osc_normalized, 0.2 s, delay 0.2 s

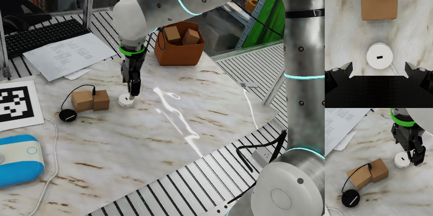R 630 -34 68, 0 0 -100, 97 -23 0, 87. Camera -33 464 831, 49 -52 -70, -54 -81 23

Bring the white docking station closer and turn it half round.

[-0.002, -0.001, -0.005, 0.005, 0.006, 0.011, -0.86]
